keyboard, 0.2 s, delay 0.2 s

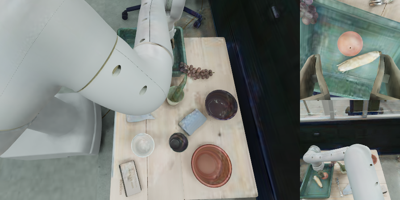R 43 614 449, 0 100 0, -95 0 -31, 99. Camera 749, 0 95 33, 100 0 0

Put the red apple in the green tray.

esc
